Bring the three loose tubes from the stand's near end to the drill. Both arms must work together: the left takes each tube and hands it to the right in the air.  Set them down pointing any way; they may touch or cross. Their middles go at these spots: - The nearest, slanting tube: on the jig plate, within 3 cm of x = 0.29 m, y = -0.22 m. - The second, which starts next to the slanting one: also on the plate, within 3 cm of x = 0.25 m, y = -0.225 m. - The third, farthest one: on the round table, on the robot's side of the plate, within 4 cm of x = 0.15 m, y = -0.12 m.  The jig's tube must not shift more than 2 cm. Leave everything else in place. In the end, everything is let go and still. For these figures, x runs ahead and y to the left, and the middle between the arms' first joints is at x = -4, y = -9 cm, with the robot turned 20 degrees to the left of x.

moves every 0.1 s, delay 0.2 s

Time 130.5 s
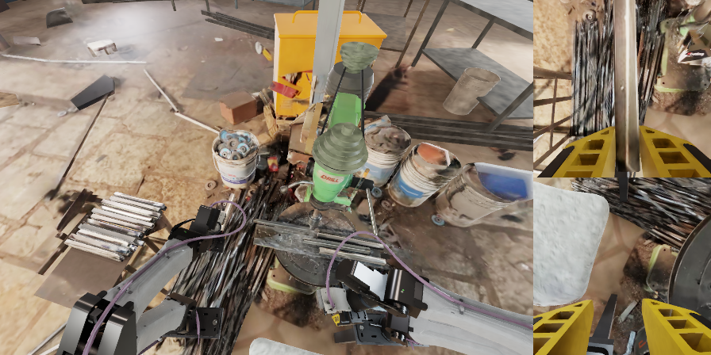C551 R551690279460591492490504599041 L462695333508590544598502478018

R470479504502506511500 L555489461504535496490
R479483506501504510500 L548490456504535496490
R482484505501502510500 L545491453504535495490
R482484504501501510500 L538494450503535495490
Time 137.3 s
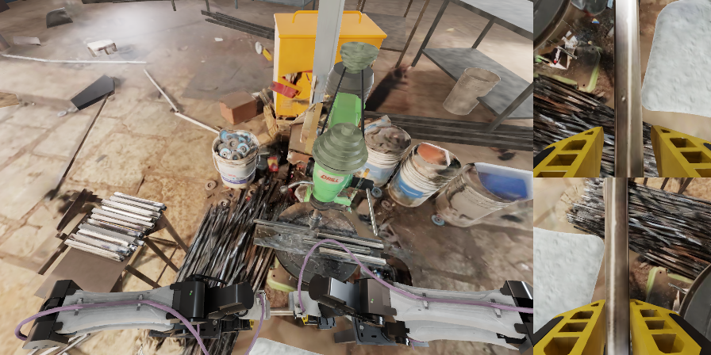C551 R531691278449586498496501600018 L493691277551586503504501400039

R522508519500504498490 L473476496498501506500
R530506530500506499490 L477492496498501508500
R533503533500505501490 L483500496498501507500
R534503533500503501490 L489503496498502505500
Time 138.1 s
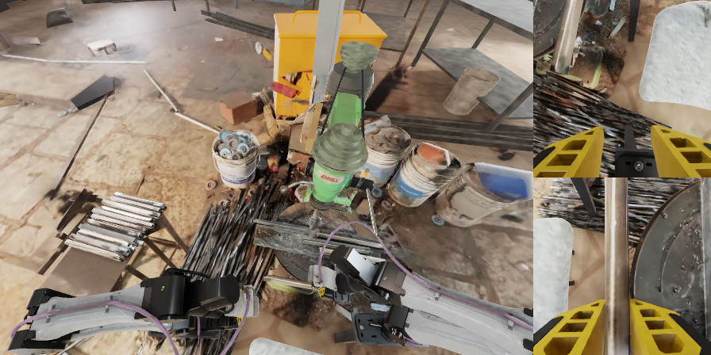C551 R549695297453588508516499599018 L487679277550587503504501400039

R529513523498497502490 L499498499
R518520512498494503490
R507524503499492504490
R496521497500492505490
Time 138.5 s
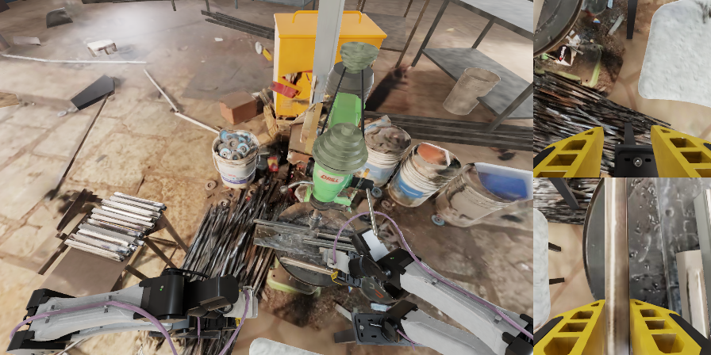C551 R562699308456589511525500597018 L486678277549587502503501400039

R492514498500493506490
R491510501501496506490
R491509501501497506490
R492506499500498505490
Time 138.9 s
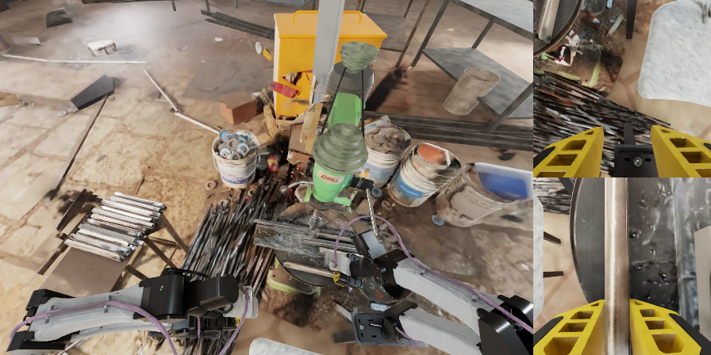C551 R564707308456589508520501598018 L486678277549587502503500400039

R494503497499498504490
R496501496498498503490
R496502497498498503490
R496502496498498503490
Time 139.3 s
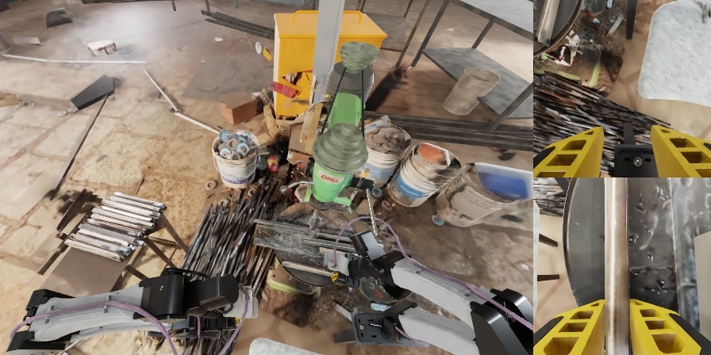C551 R563708309454588509519500598018 L486678277549587502503500400039

R496501496498498503490
R496501496498498503490
R496501496498498503490
R496501496498498502490
R496501497499498502490
R497501497499498502490
R497501497
R497501497
R497501497498499502517
R497501497498499502517
R497501497498499502515
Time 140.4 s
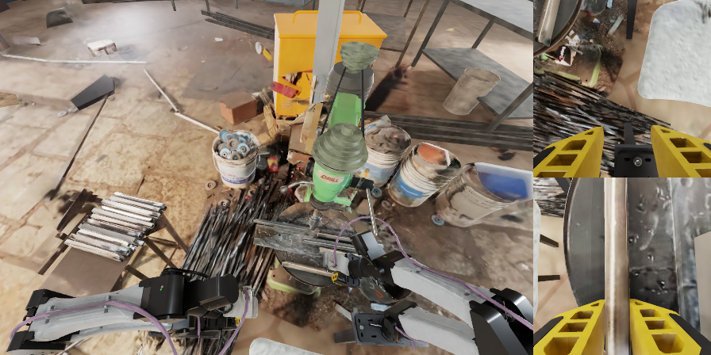C551 R563708309453588509519500598018 L486678277549587502503500400039

R500502495
R502502495
R503503495
R507493496
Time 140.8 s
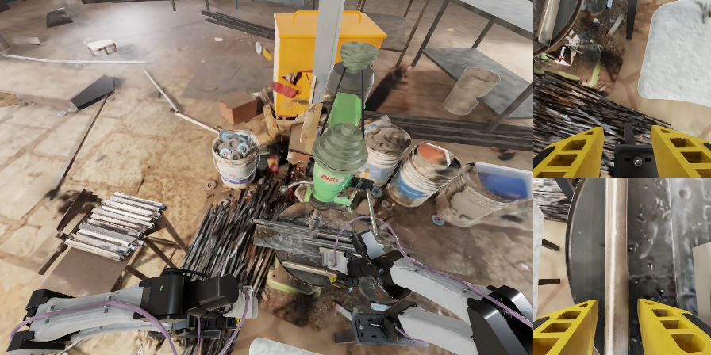C551 R561708309450586509518500598033 L486678277549587502503500400039

R512484495
R515473496
R515464499
R514464498
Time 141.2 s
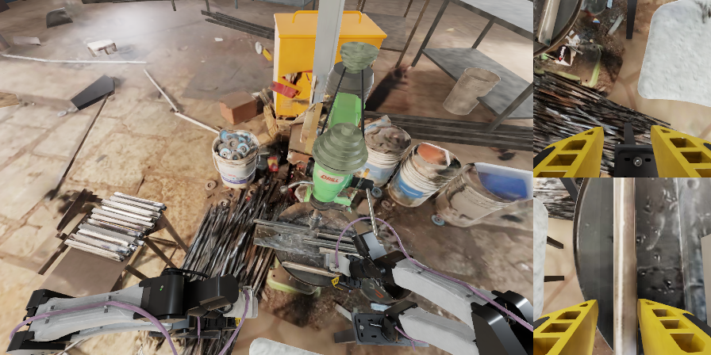C551 R563708307451587507518502598033 L486678277549587502503500400039

R514469494
R510481492497498499500
R505489492497498499500
R502493495
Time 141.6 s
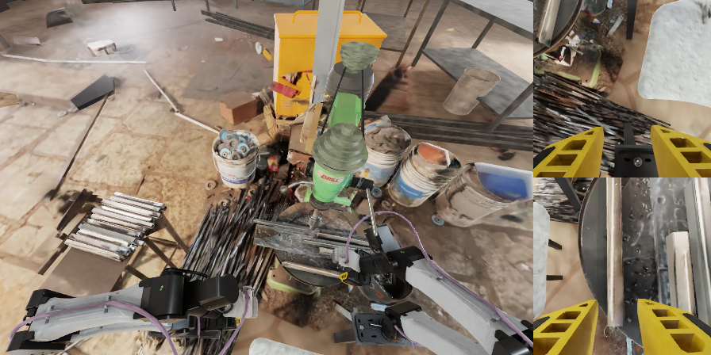C551 R568697308451586510519500598033 L486678277549587502503500400039

R501493499
R500492502
R500492504
R500493504
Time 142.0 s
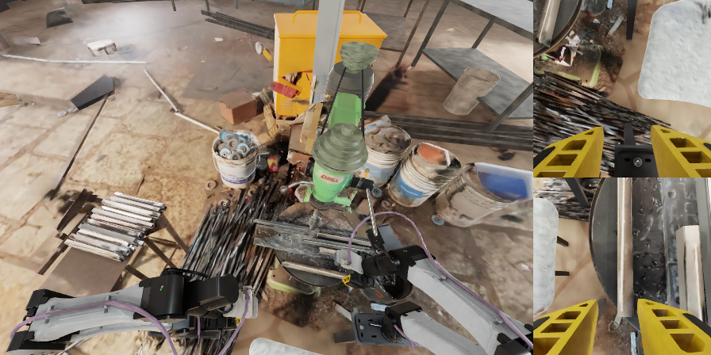C551 R569696306451587506518503598033 L486678277549587502503500400039

R500496502
hold
hold
hold
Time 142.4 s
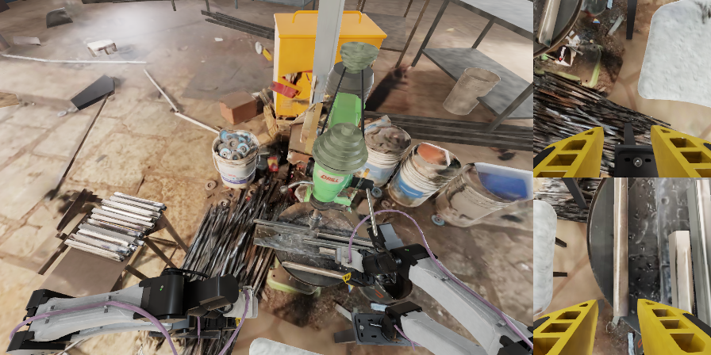C551 R568694307451587507518502598033 L486678277549587502503500400039

hold
hold
hold
hold
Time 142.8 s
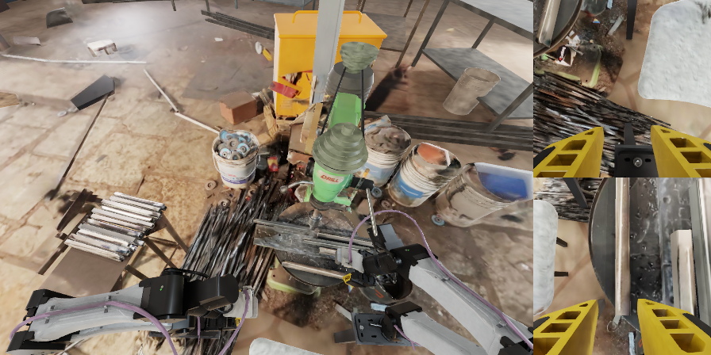C551 R569694306451587507518502598033 L486678277549587502503500400039

hold
hold
hold
hold
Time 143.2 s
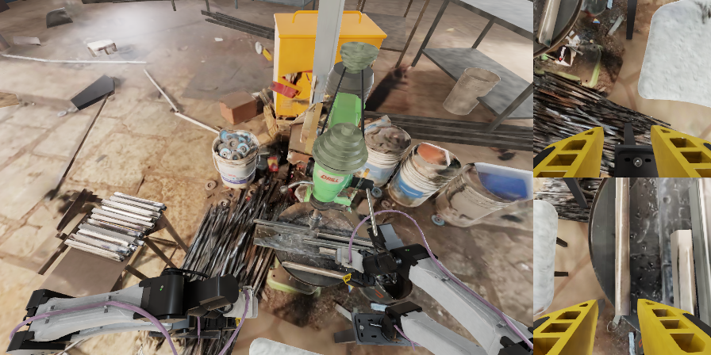C551 R569694306451587507518502598033 L486678277549587502503500400039

hold
hold
hold
hold
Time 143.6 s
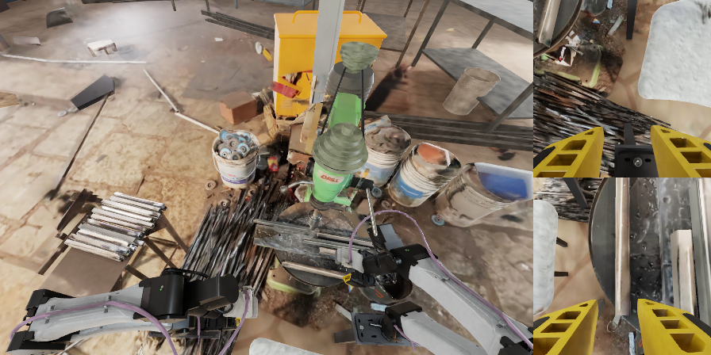C551 R569694306451587507518502598033 L486678277549587502503500400039

hold
hold
hold
hold
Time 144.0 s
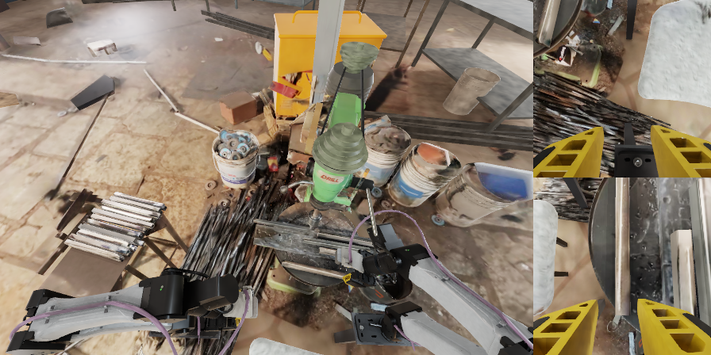C551 R569694306451587507518502598033 L486678277549587502503500400039

done
